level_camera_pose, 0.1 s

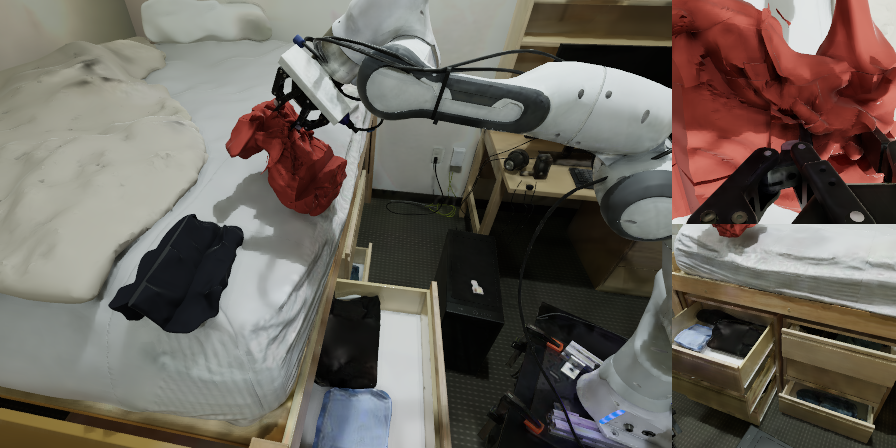R -111 301 692, -64 72 26, -67 -69 27, 41. Camera 484, 0 65 76, 100 0 0
R472575423436572526433431527041

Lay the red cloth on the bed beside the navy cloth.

R460586428431566530440425527002
